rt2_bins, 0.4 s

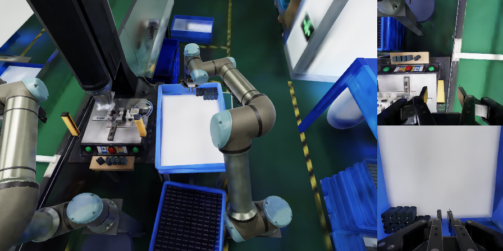R 703 -34 154, 10 1 -99, -3 100 1, 13. L 340 643 337, 8 0 -100, 0 100 0, 59. Camera -145 -28 1070, 54 0 -84, 2 -100 1

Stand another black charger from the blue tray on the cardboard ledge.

0 184 98 98 128 129 129 217 128 128 128 128 128 128 81
